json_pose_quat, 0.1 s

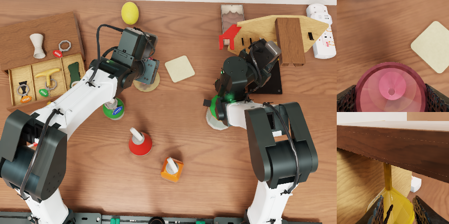R 472 -310 164, 64 -77 -2, -77 -64 3, 29. L 456 55 102, 55 -19 -81, -33 -94 0, 64. Camera 47 -26 869, 32 1 -95, 3 -100 0
{"right": {"position": [0.472, -0.310, 0.164], "rotation": [0.307, 0.651, -0.295, 0.628], "gripper": 0.029}, "left": {"position": [0.456, 0.055, 0.102], "rotation": [0.050, 0.939, -0.159, 0.301], "gripper": 0.064}}

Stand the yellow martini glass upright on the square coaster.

{"right": {"position": [0.498, -0.327, 0.176], "rotation": [0.296, 0.642, -0.296, 0.642], "gripper": 0.030}, "left": {"position": [0.456, 0.056, 0.093], "rotation": [0.052, 0.940, -0.160, 0.296], "gripper": 0.022}}
